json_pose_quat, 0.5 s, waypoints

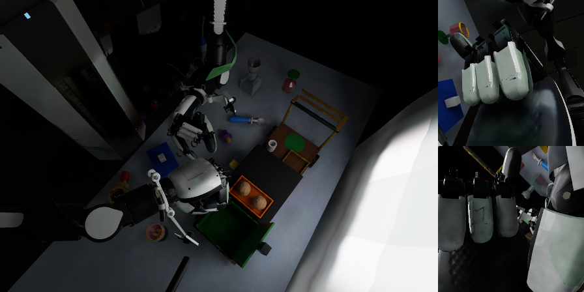R 500 -26 169, 0 28 -96, -23 -93 -27, 43, tips 39 101 68, 40 34 75, 23 74 8, 39 72 -5, 53 72 -17. L 392 52 141, 50 -46 -73, -16 -88 45, 46, tips 29 -107 73, 30 -36 77, 19 -74 9, 32 -73 -5, 47 -73 -20. Camera 578 -108 717, -26 32 -91, 77 63 0
{"right": {"position": [0.500, -0.026, 0.169], "rotation": [0.140, -0.983, 0.115, 0.017], "gripper": 0.043, "thumb": [0.039, 0.101, 0.068], "index": [0.040, 0.034, 0.075], "middle": [0.023, 0.074, 0.008], "ring": [0.039, 0.072, -0.005], "little": [0.053, 0.072, -0.017]}, "left": {"position": [0.392, 0.052, 0.141], "rotation": [0.244, 0.931, -0.014, 0.273], "gripper": 0.046, "thumb": [0.029, -0.107, 0.073], "index": [0.030, -0.036, 0.077], "middle": [0.019, -0.074, 0.009], "ring": [0.032, -0.073, -0.005], "little": [0.047, -0.073, -0.020]}}

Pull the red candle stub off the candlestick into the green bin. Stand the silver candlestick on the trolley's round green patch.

{"right": {"position": [0.443, 0.012, 0.152], "rotation": [0.156, -0.925, 0.172, 0.299], "gripper": 0.040, "thumb": [0.039, 0.102, 0.068]}, "left": {"position": [0.379, 0.061, 0.114], "rotation": [0.164, 0.878, -0.288, 0.345], "gripper": 0.052, "thumb": [0.029, -0.106, 0.073], "index": [0.030, -0.036, 0.076]}}
